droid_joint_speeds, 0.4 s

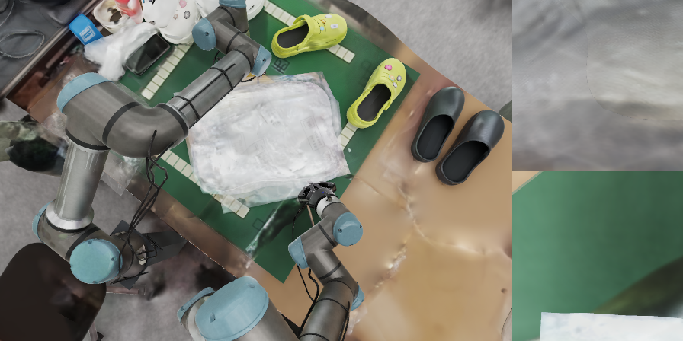R joints 72 -70 130 -161 -60 -70, 541 -126 18, 30 43 -85, -82 58 0, 0. L joints 89 -38 63 -93 -112 -44, 695 251 9, -34 -36 -87, -73 68 0, 88. Camera 325 -60 1138, 13 9 -99, 58 -81 0

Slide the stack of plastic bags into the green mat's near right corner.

[-0.07, -0.03, 0.01, 0.08, 0.02, -0.13, 1.00, -0.02, -0.08, 0.15, -0.09, -0.02, -0.07, 0.00]
